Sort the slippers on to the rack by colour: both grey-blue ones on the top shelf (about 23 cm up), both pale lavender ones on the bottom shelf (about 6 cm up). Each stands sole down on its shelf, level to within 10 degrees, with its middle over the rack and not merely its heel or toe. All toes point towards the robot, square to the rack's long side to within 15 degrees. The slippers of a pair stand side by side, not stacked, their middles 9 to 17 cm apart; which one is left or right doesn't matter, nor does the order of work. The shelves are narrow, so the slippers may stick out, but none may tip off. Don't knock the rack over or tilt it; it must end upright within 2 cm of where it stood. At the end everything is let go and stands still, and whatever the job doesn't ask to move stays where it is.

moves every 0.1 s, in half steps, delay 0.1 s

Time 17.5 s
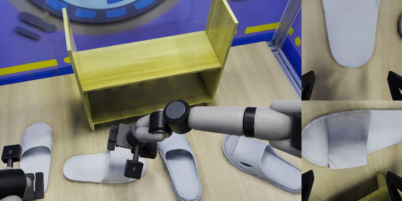C557 R481712343464593503407464506089e574627315 L413718318496595530599500514089e451661234

R477568495
R472568490498500502500
R472556490
R479536493
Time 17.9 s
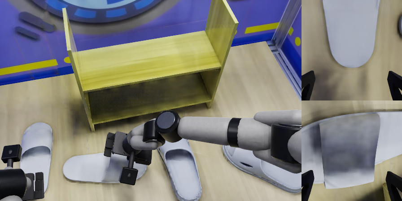C557 R477724343464593503407464507089e567632313 L413718318496595530599500514089e451661234

R487524495
R493512496
R497504497
hold
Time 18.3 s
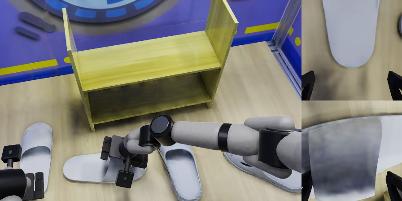C557 R475728343464593503407464507089e562635312 L413718318496595530599500514089e451661234

hold
hold
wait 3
R502502500500500500460
R502500500500500500460
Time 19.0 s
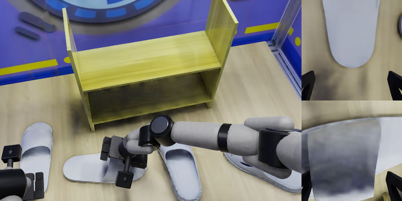C557 R475728343464593503407463507081e562635312 L413718318496595530599500514089e451661234

R502500500500500500460
R500500500500500500460
R500500500500500500460
R500500500500500500460
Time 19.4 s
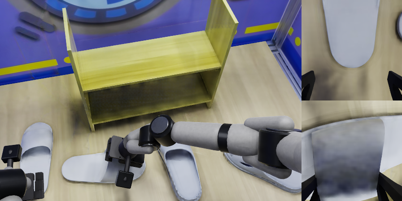C557 R475728343464593503407463507062e562635312 L413718318496595530599500514089e451661234

R500484498500500500460
R500468498
R503440495
R507420495
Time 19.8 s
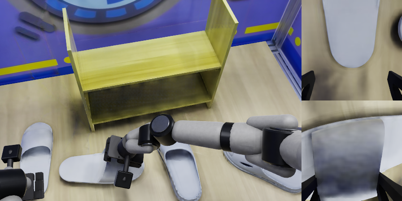C557 R474723341462593502408462506062e565634312 L413718318496595530599500514089e451661234

R509434496
R510460500
R512488501
R510500500
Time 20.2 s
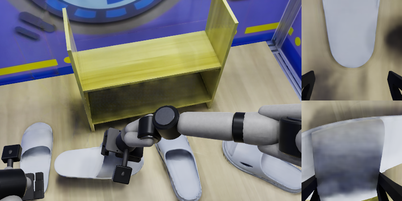C557 R474712340462593503408462506062e571629315 L413718318496595530599500514089e451661234

R504500501
hold
hold
hold
hold
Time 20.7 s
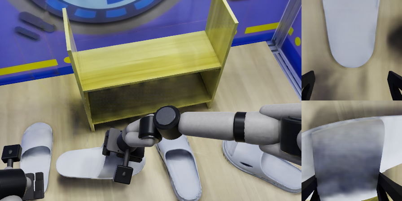C557 R475712340463593503407463506062e571628315 L413718318496595530599500514089e451661234

hold
R508498502498508498490
R513496505499516496490
R529490507497534493490
R543484508498548491490
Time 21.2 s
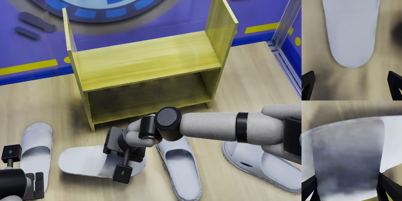C557 R476711341465593504407464512062e572628315 L413718318496595530599500514089e451661234

R557482502497556493490
R562482497497560495490
R558490499498560500490
R550496505502560502490
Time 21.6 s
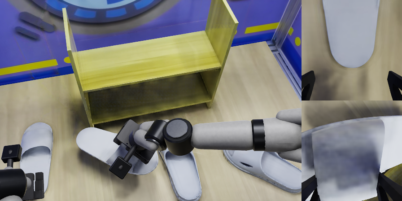C557 R487705343473595518421468552062e581628313 L413718318496595530599500514089e451661234

R526506530505558503490
R503514552507556506490
R481508574510558508490
R471498586513560507490
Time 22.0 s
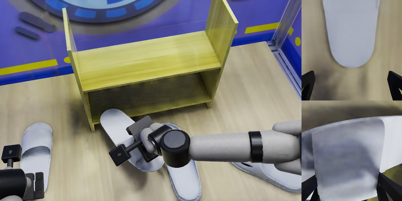C557 R494707350483594530451466580062e579634310 L413718318496595530599500514089e451661234

R462500596514558509490
R455502601514552509490
R464512586511534507490
R467518566505516505490
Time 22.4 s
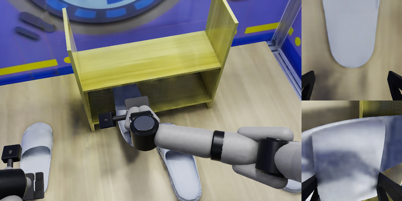C557 R490708369493590542484457589062e562640309 L413718318496595530599500514089e451661234

R475520539503504505490
R487518522
R488512506
R493502505
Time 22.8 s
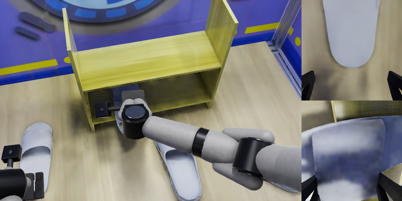C557 R486712379494589545492455589062e552641308 L413718318496595530599500514089e451661234

R495498505
R497498505
R499498506
R497498505
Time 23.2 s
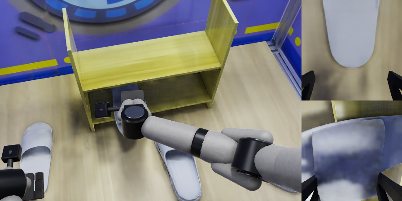C557 R486712379494589545492455589062e551641308 L413718318496595530599500514089e451661234

hold
hold
hold
hold
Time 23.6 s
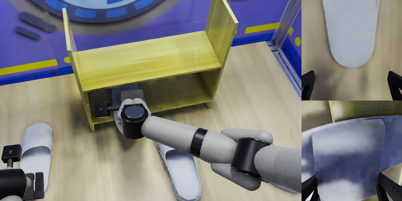C557 R486712379494589545492454589062e551641308 L413718318496595530599500514089e451661234

hold
R500500500500500500529
R500500500500500500529
R500500500500500500526
R500500500500500500507
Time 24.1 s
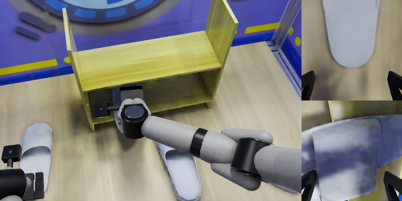C557 R485712379494589545492454589083e551641308 L413718318496595530599500514089e451661234

R500494498506500501500
R500488498512500503500
R505488487518500502500
R514496474522502503500
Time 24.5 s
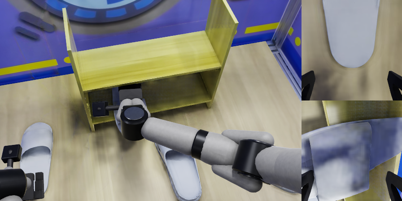C557 R484709380491586551493448585089e553642307 L413718318496595530599500514089e451661234

R524504438514500501500
R532506411509498498500
R533506423499486487500
R535506444488478479500
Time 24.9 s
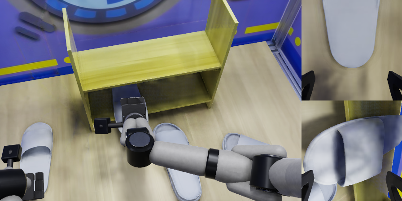C557 R486708367489580559490440580089e562647304 L413718318496595530599500514089e451661234

R539498474482466471500
R533492489478456469500
R534496493476450468500
R534496495476448470500
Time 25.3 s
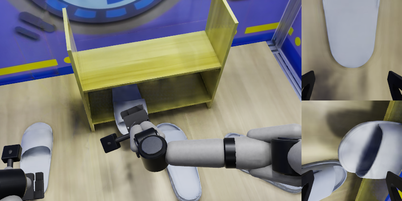C557 R491709360490588547463453580089e569638309 L413718318496595530599500514089e451661234

R533498491474446472500
R536500487473448474500
R538500486473448475500
R539502482471448475500
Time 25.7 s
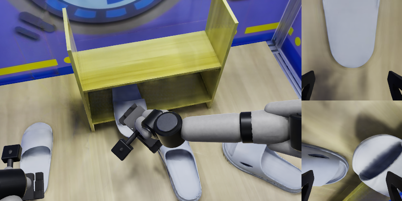C557 R495709356493597524422480560089e575624316 L413718318496595530599500514089e451661234

R537498480470446479500
R533490483471446483500
R535490483472448488500
R533490481472448490500
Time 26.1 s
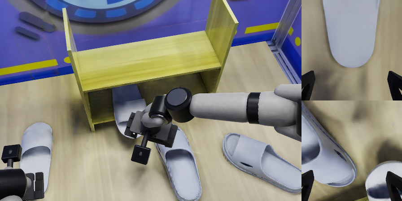C557 R502709351502600501403501525089e575617318 L413718318496595530599500514089e451661234

R528490476471446493500
R522488476470446497500
R521492478471452500500
R521496478473456502500
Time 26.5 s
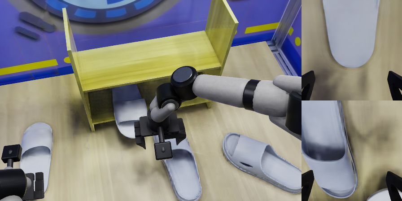C557 R508707346508598482401506485089e570616319 L413718318496595530599500514089e451661234

R516510475479464503500
R515526477485476501500
R509534477492488500500
R502534482
